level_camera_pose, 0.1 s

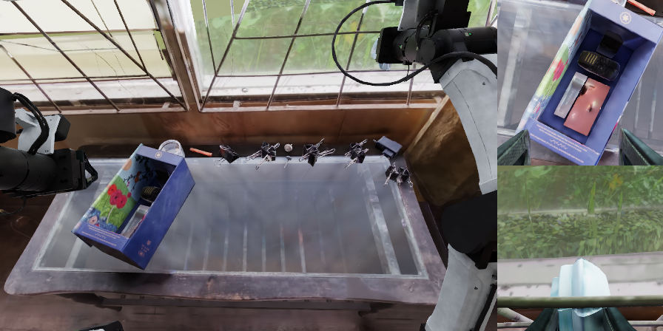R 298 351 578, 4 47 88, 100 0 -4, 26. L -349 407 279, -4 88 48, 99 -3 13, 60. Camera 709, -5 81 58, 100 6 0
R574588395504547588600500496026 L413602320496588548599497513060

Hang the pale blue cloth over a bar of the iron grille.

R576592395504550587600501495008 L413602320496588548599497513061
